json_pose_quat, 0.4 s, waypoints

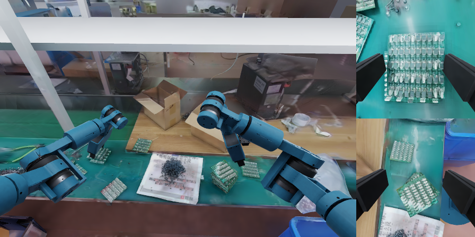R 485 -243 195, 0 -44 -90, -100 0 0, 72. L 642 427 38, 2 44 -90, 97 -21 -8, 72. Base. Camera 61 0 746, 77 0 -64, -1 -100 0
{"right": {"position": [0.485, -0.243, 0.195], "rotation": [0.157, 0.691, -0.688, 0.159], "gripper": 0.072}, "left": {"position": [0.642, 0.427, 0.038], "rotation": [0.171, -0.764, -0.604, -0.147], "gripper": 0.072}, "base": [0.000, 0.000, 0.000]}

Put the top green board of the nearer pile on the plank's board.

{"left": {"position": [0.638, 0.427, 0.035], "rotation": [0.147, -0.761, -0.610, -0.164]}}
